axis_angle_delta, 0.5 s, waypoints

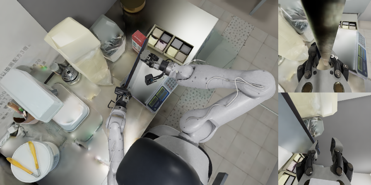R 408 -405 388, 99 13 -9, 10 -12 99, 40. L 415 -254 224, 37 -90 -24, -93 -36 -8, 13. Camera 201 -83 1214, 13 -18 -98, -82 -57 0

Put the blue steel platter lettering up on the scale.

right position: 2.7 -7.6 1.9; rotation: 0.74 0.40 -0.54 32.3; gripper: 6.0
left position: -3.4 -0.1 -1.4; rotation: 0.16 -0.97 -0.18 29.0; gripper: 0.0
